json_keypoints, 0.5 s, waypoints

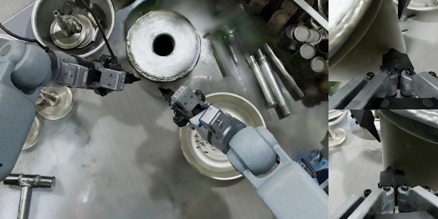R 459 -71 132, 63 52 -58, 65 -76 3, 0. L 494 -19 136, -4 -70 -72, -90 34 -28, 0. Camera 256 -44 1160, 15 -3 -99, -17 -99 0
{"right": {"points": [383.9, -133.7, 201.7, 452.8, -63.7, 132.0, 465.8, -78.9, 132.5]}, "left": {"points": [499.0, 64.6, 222.4, 485.4, -15.5, 133.5, 503.3, -22.3, 139.2]}}

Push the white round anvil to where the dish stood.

{"right": {"points": [387.4, -137.5, 203.4, 456.0, -67.4, 133.6, 469.1, -82.5, 134.1]}, "left": {"points": [497.9, 68.2, 222.3, 484.2, -12.2, 133.7, 502.6, -19.2, 139.6]}}
